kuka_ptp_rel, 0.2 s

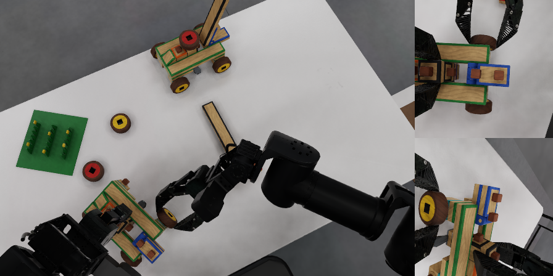R joints -20 -31 40 -100 15 -1 65, 362 28 68, -6 75 -66, 87 36 34, 51. L joints -58 61 -76 -122 -28 -4 -66, 391 122 118, 19 -26 -95, -37 87 -32, 31. Camera 221 -8 1004, 28 -13 -95, -43 -90 0

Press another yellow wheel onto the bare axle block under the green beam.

R: PTP_REL {A1 0.09, A2 0.39, A3 0.36, A4 0.06, A5 0.40, A6 0.18, A7 -0.27}
R: GRIP(10.5)
L: PTP_REL {A1 0.00, A2 0.03, A3 0.03, A4 0.06, A5 0.01, A6 -0.10, A7 0.06}
L: GRIP(0.0)
